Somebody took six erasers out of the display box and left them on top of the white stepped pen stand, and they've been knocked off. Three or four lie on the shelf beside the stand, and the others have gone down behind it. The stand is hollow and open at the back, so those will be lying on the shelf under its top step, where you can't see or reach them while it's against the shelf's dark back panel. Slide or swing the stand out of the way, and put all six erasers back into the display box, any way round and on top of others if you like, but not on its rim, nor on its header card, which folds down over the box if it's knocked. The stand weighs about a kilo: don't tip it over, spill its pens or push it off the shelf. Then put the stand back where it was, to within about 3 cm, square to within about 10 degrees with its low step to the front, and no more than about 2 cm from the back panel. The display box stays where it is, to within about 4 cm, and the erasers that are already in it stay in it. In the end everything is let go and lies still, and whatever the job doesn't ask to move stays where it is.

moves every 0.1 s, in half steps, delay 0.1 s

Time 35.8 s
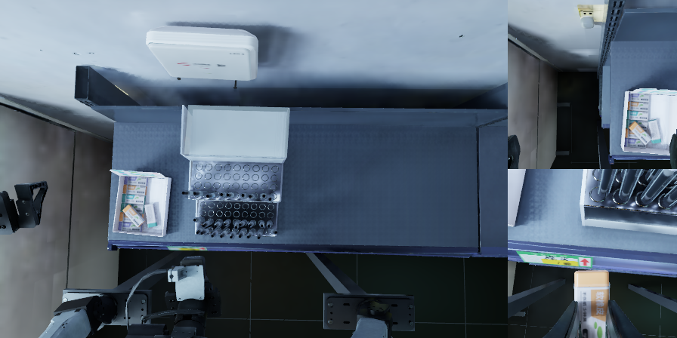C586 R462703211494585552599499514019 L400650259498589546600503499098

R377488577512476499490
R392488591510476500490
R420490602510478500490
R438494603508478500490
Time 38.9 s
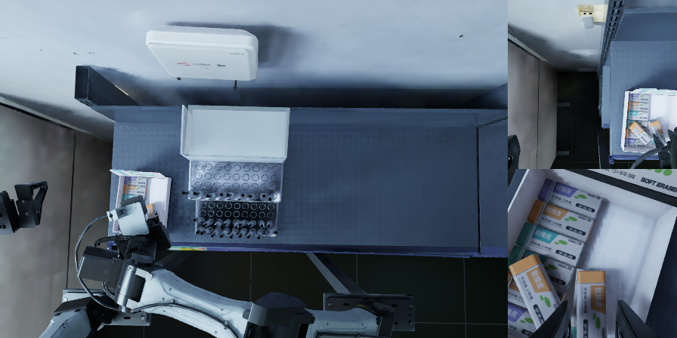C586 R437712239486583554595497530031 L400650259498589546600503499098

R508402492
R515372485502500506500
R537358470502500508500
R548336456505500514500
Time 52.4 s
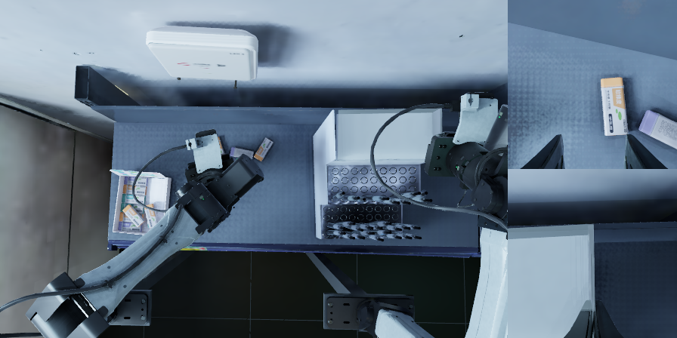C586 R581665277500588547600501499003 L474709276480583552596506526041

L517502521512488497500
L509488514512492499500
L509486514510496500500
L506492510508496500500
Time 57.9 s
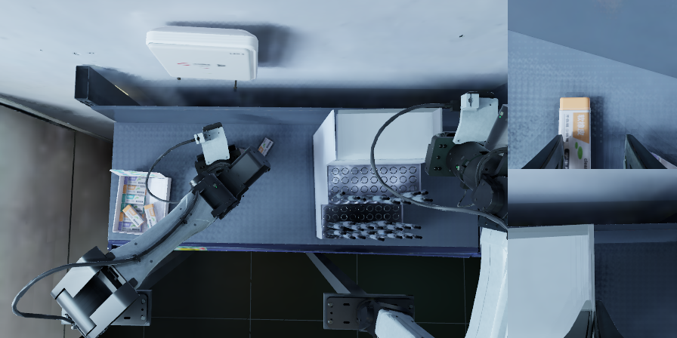C586 R581665277500588548600501500003 L475717282479580556595504530040

L482496497500500500516
L476500495500500500508
L472506495
L478518499
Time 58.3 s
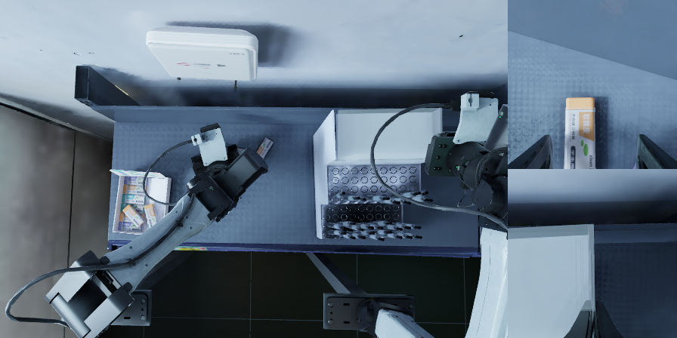C586 R581665277499588548600501500003 L474716282480580557595502531055

L484524501
L492528502
L492534502
L490536500494500506500
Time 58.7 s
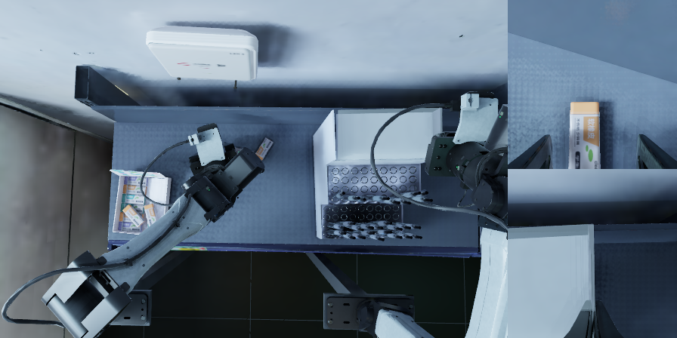C586 R581665277499588548600501500003 L474716283481579558595500531055

L488540499494500506500
L488540499492500506500
L486542497492500508500
L486542497492500508500
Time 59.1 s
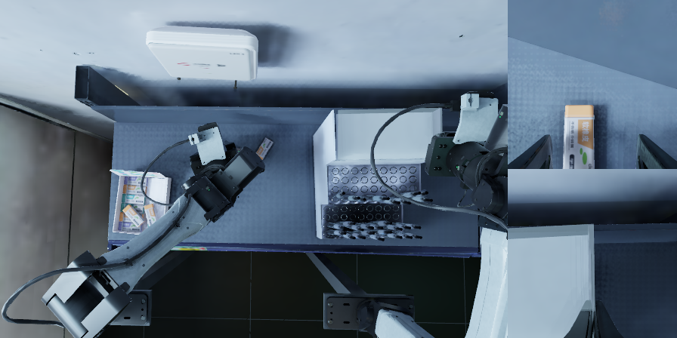C586 R581665277499588548600501500003 L474716283482579559595499531056

L486542497492500508500
L486542497492500508500
L486542497492500508500
L486536495492500508500
L490522496494502504500
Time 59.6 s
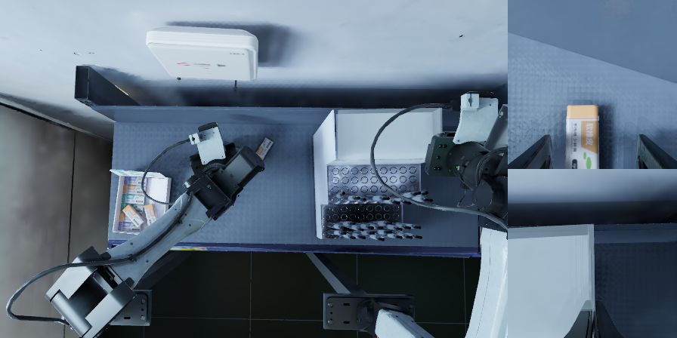C586 R581665277499588548600501500003 L473720283479579557595503531056

L496508498
hold
hold
L504502498
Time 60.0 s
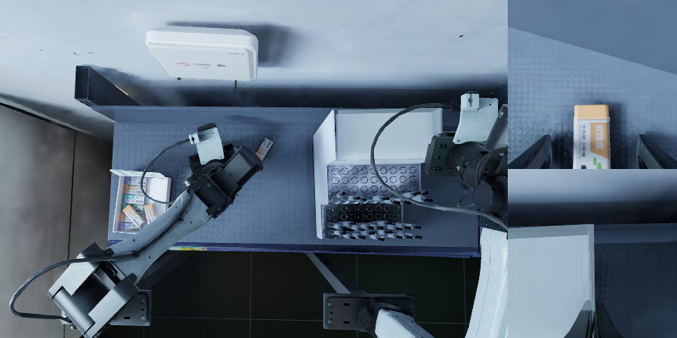C586 R581665277499588548600501500003 L472721283478580557595504530056

L504502498
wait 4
L502502498500500500460
L502502498500500500460
L500502498500500500465
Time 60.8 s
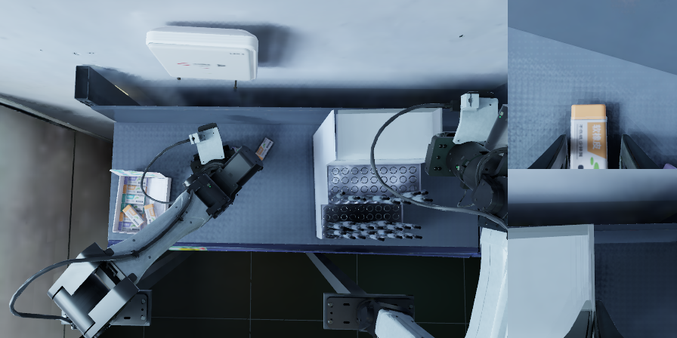C586 R581665277499588548600501500003 L472721283479580556595504530020

L500500498500500500480
L498500498500500502481
L500500498500500500481
L500500498500500500481
L501476488
L505452480
L494424452502496500490
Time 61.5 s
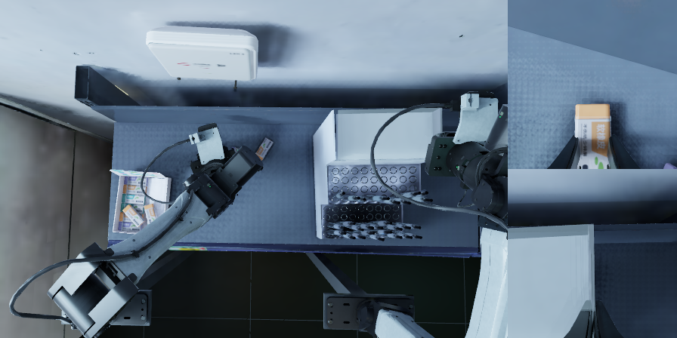C586 R581665277499588548600501500003 L472721282478580556595505530019

L491396430506492494490
L474402409512490489490
L454422400515486487490
L431452393514484491490
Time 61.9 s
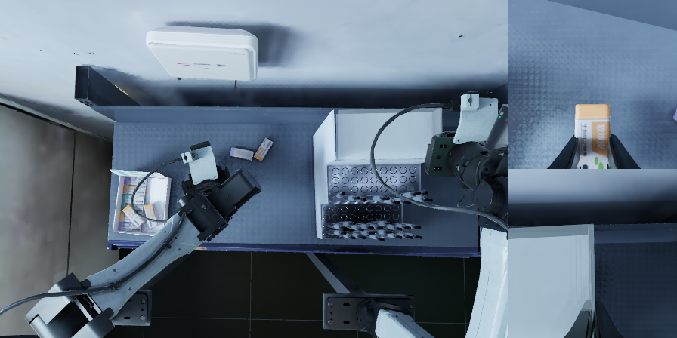C586 R581665277499588548600501500003 L466711265476582552595508531019

L423468393512484491490
L416468410514484491490
L410468422514484491490
L406470456514484491490
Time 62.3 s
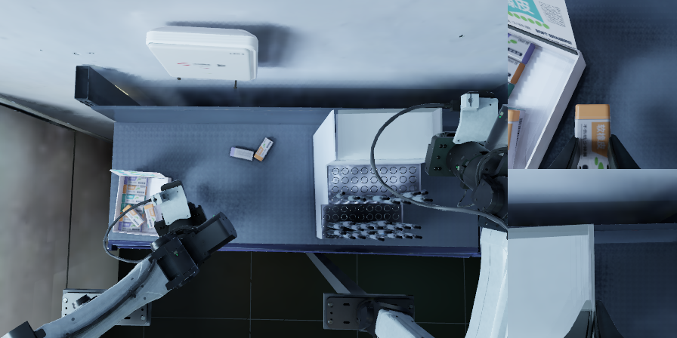C586 R581665277499588548600501500003 L451710247473582551593509536019

L405474480514486491490
L412478508512490493490
L417480524510494498490
L435484531508500500490
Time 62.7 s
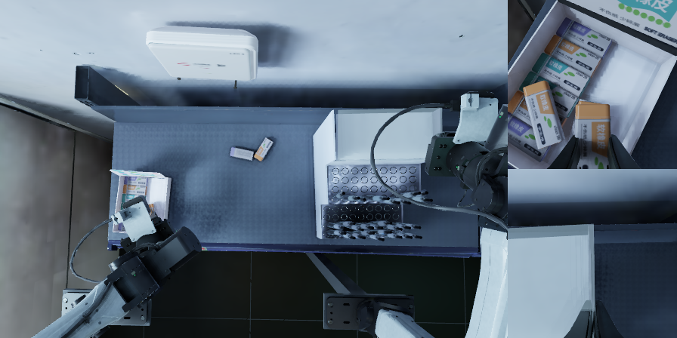C586 R581665277499588548600501500003 L435709244472581551590504544019

L445490526504506502490
L463498522502508502490
L475506519502508502490
L489502513502506502490
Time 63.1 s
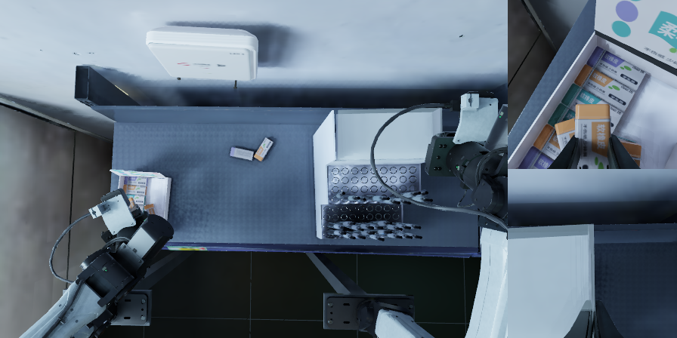C586 R581665277499588548600501500003 L428710247472580552590503544019

L494494508
L500488508
L500488508
L500486508
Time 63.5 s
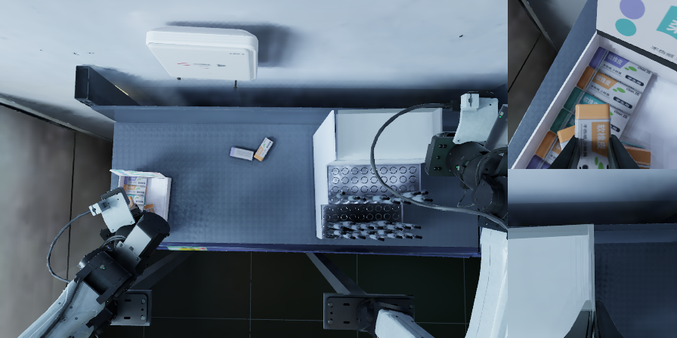C586 R581665277499588548600501500003 L427711247472581552591505541019

L500486508
L500488508
L500488508
L500490506
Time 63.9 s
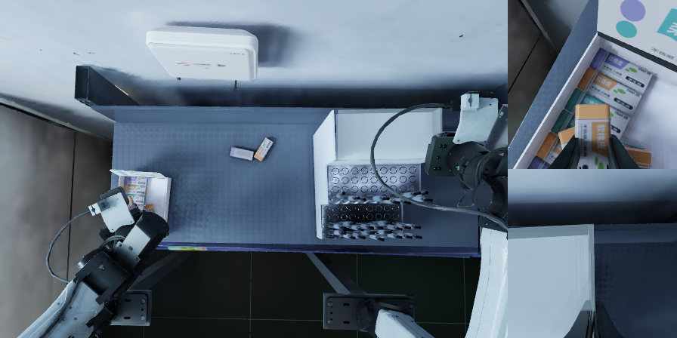C586 R581665277499588548600501500003 L426710248472580552591505542019

L502492506
L502494504
L502494504
L502494504
L502494504
L502494504
L502494504
L502496504
L502496504
L502496502
hold
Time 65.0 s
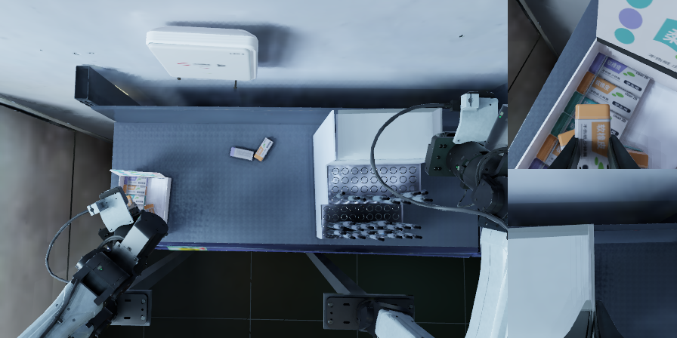C586 R581665277499588548600501500003 L427710248472580553591504542019

hold
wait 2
L503508512
L505514524
L505526534
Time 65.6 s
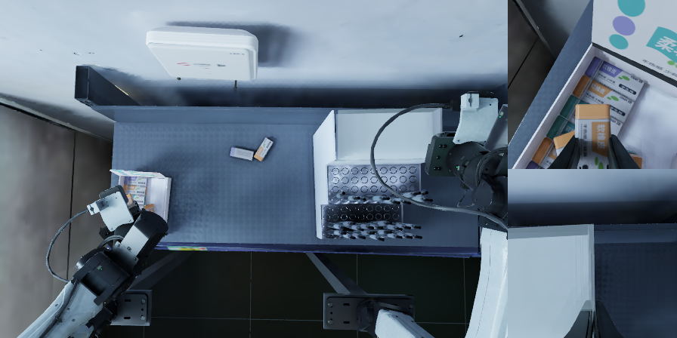C586 R581665277499588548600501500003 L427709250473579555591502542019

L503536534494500504490
L503538524492502504490
L503534516492502502490
L502526506492502502490
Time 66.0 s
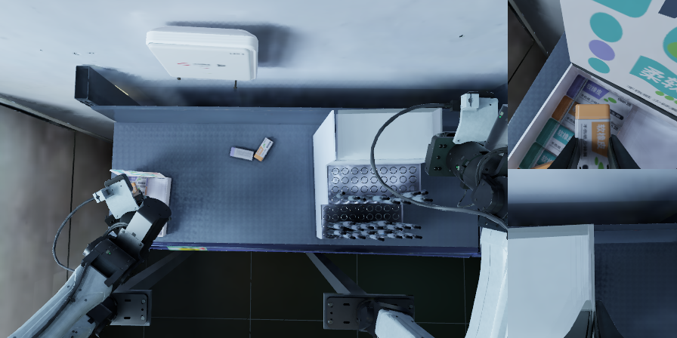C586 R581665277499588548600501500003 L428713256472578555590502543019

L500520500492502502490
L502514498494502500514
L502512498494502500512
L500512498494502500510
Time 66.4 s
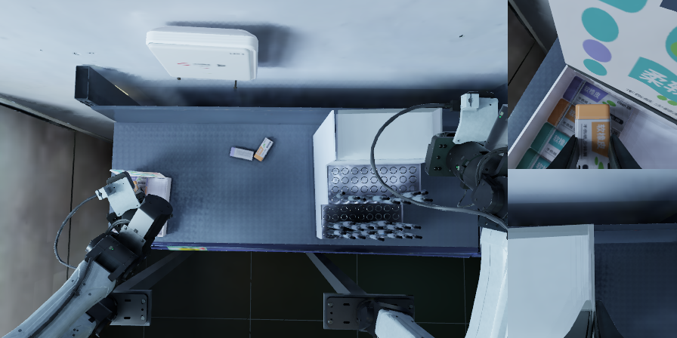C586 R581665277499588548600501500003 L428714256471578555590503543030

L500514496494502500500
L500512496
L500510496
L500506496
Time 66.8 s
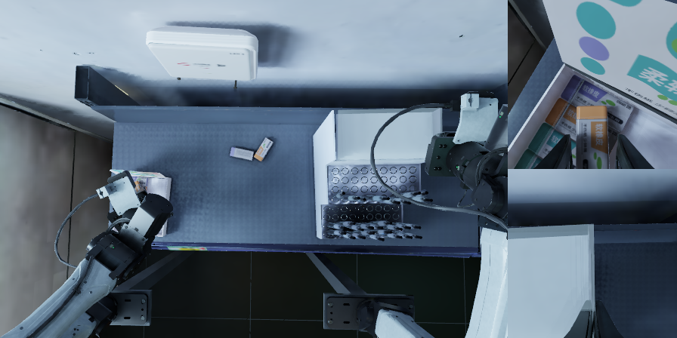C586 R581665277499588548600501500003 L429715256472579554590504542030

L500504498
hold
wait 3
L502486492
L505470484
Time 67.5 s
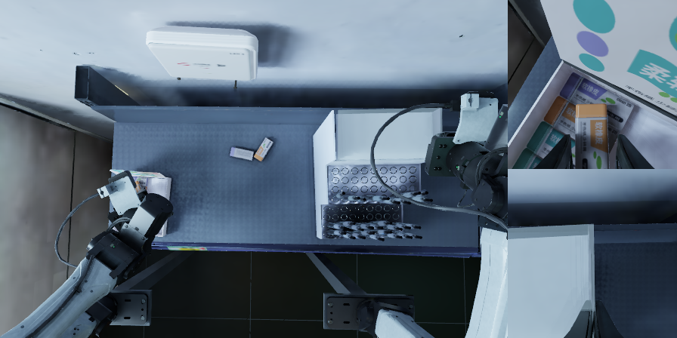C586 R581665277499588548600501500003 L428715256472580553591504542030

L543448480502514498500
L585428484508526494500
L628440496508540492500
L646462502506546492500
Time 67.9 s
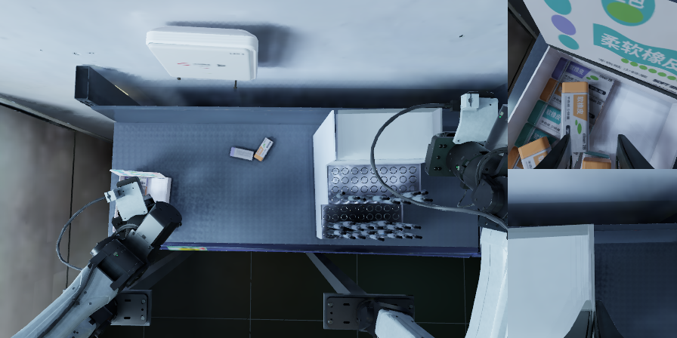C586 R581665277499588548600501500003 L439708253478581555595505529030

L651484511500552496518
L651496519496556500518
L650496537496560500509
L650496547496564502500
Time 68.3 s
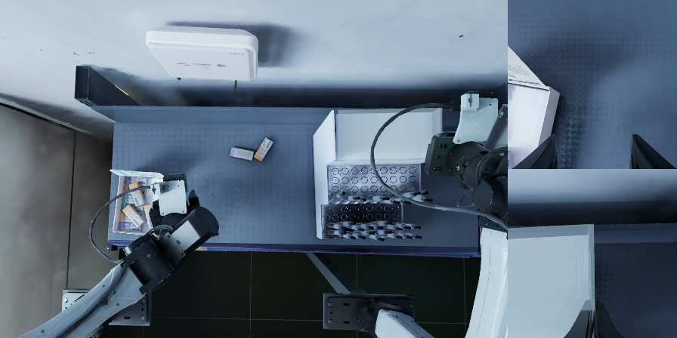C586 R581665277499588548600501500003 L464707258496581559600502504048

L645498556494566504500
L643500562494570506500
L639500566494570504500
L633502568496568504500
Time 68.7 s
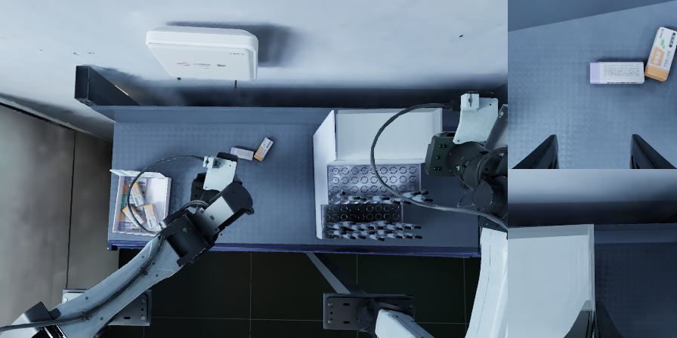C586 R581665277499588548600501500003 L485707268512582556597503476048

L607514557496556502500
L584524542496546502500
L549522520496532502500
L528508507498520500500
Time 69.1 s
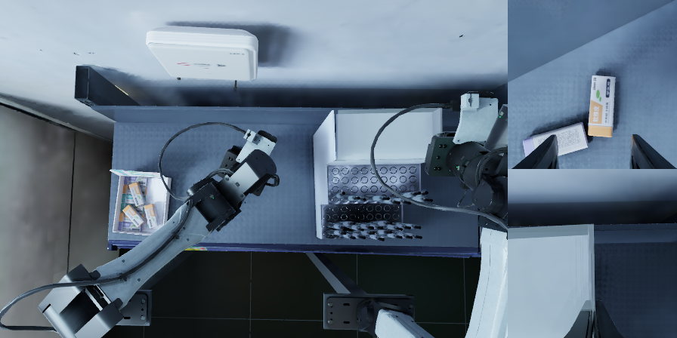C586 R581665277499588548600501500003 L502711278524584550588504452048

L516496499500510498500
L514492501502506496500
L510492502
L508494500
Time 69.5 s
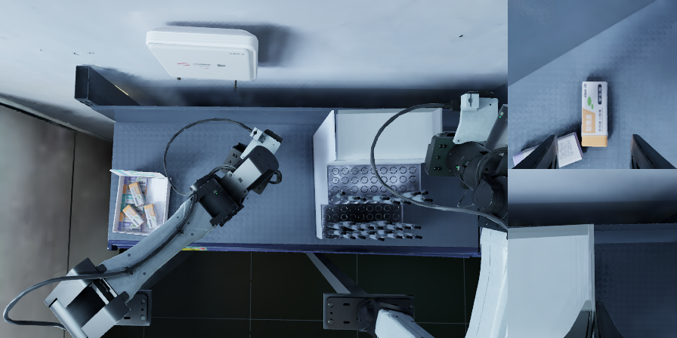C586 R581665277499588548600501500003 L503711278526584548585504447048

L506496500
L506496502
L504496502
L502496502
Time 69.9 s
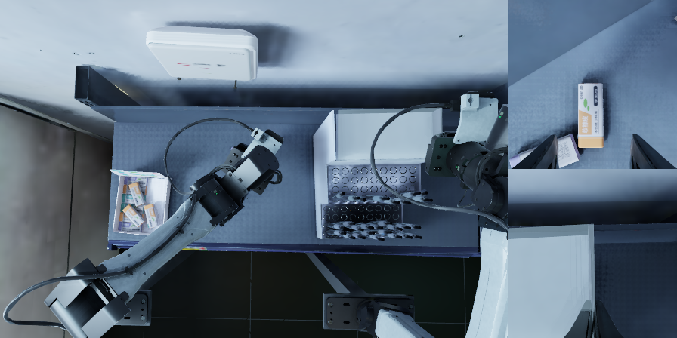C586 R581665277499588548600501500003 L504711278527583548585503447048

hold
hold
L504514510
L509530522
L509548526
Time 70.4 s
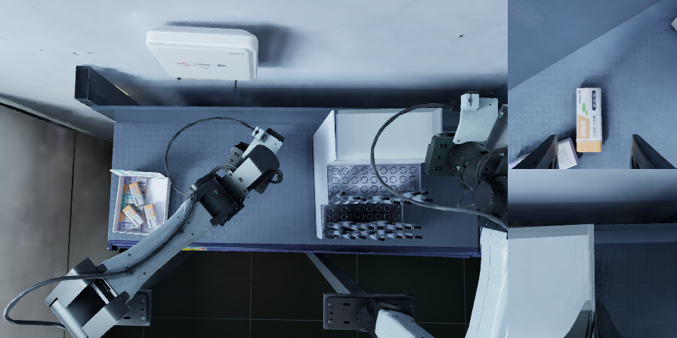C586 R581665277499588548600501500003 L506711280529582549585503447048

L505560522
L503554512
L504540508
L502522504
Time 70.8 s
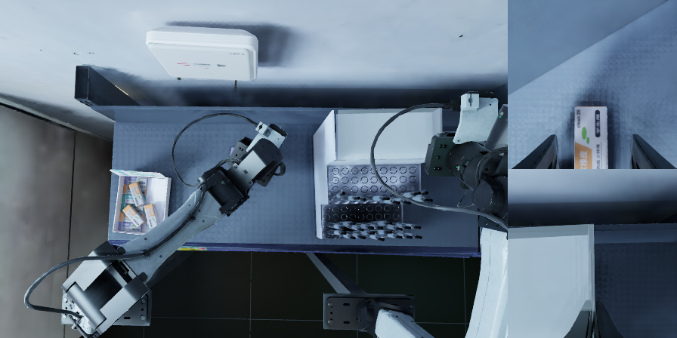C586 R581665277499588548600501500003 L506719283528583548585503447048

L500512502
L500506502
L500506502
L498506500
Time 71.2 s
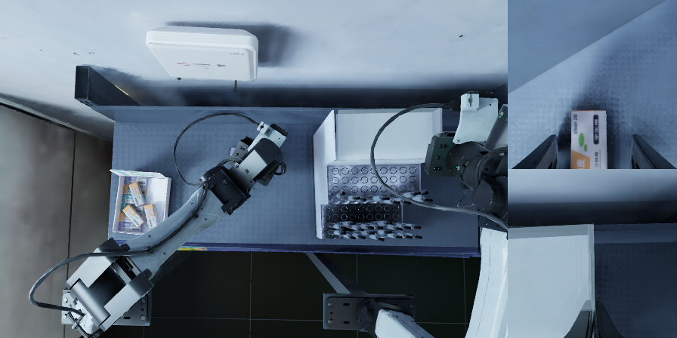C586 R581665277499588548600501500003 L507720283528583548585503447048

L498506500
L498504498
hold
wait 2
L498502498500502500460
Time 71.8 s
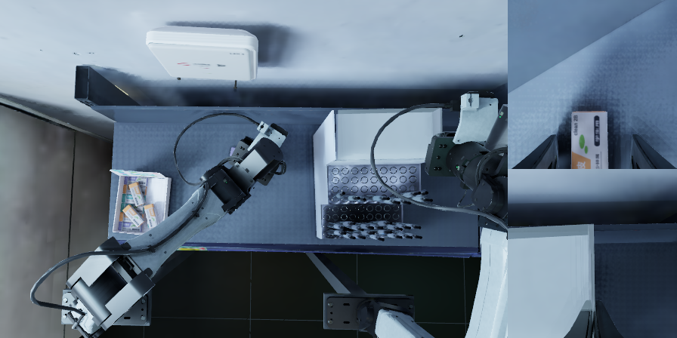C586 R581665277499588548600501500003 L507721283527583548585503447048

L498502498500502500460
L498504498498502502473
L496504496498500502481
L498504496498500502481
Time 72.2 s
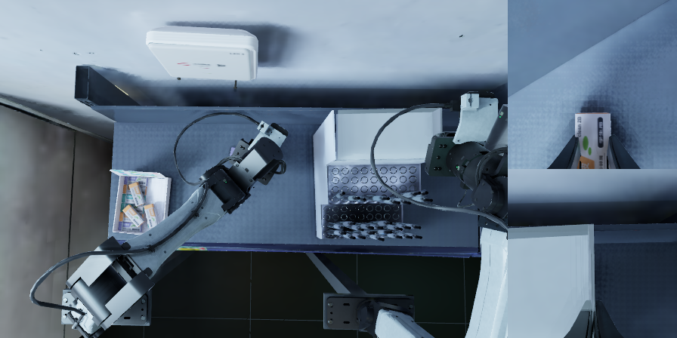C586 R581665277499588548600501500003 L507721284528583548584503446019

L498504496498500502481
L491478488498502502490
L487450481
L462420458500516500490
L443396440502530496490
L419404428504540494490
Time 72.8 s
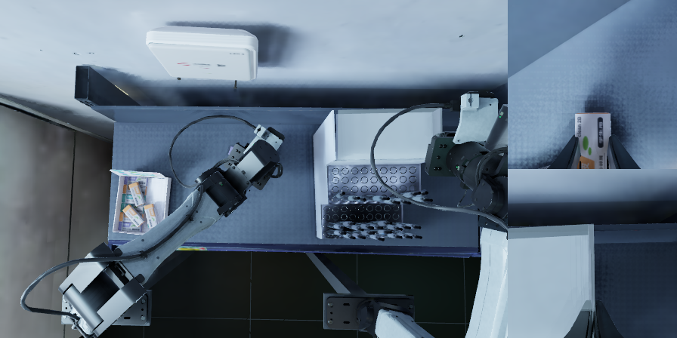C586 R581665277499588548600501500003 L501716277527586543581504441019

L407426424504544494490
L394462413502548498490
L392480407502550498490
L390480407502552496490
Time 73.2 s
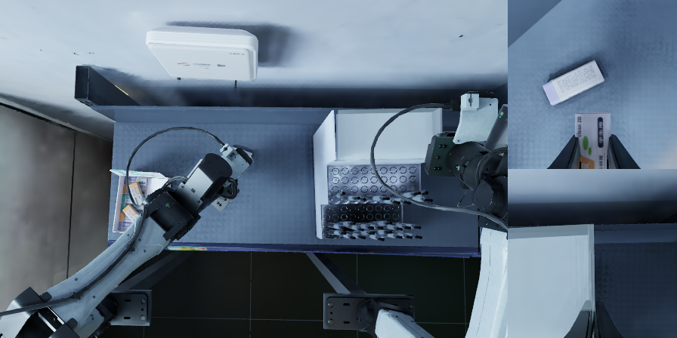C586 R581665277499588548600501500003 L482710264535587535568502427019

L390476411504554494490
L392480415504556496490
L396484418506556496490
L411486432506554494490
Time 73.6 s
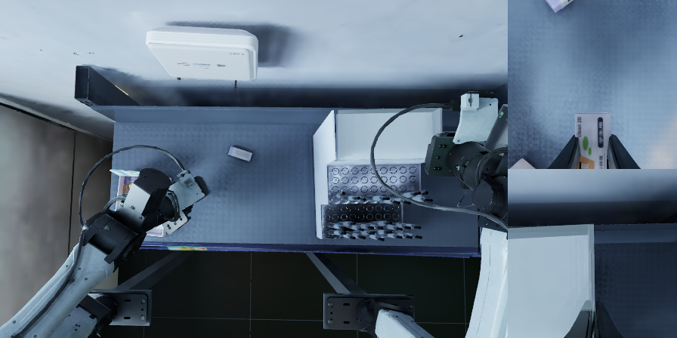C586 R581665277499588548600501500003 L461708251541588525552500415019

L419486442508552492490
L436488451510548492490
L444492454510544492490
L452498462512534491490
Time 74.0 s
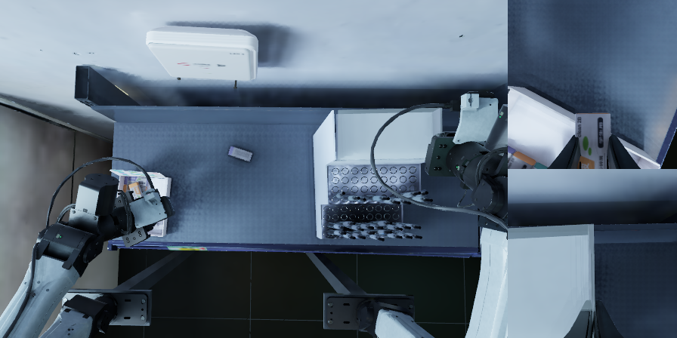C586 R581665277499588548600501500003 L446707243545588515536498407019

L454504466512526491490
L471516471510518494490
L487526479508516494490
L499526482504512494490
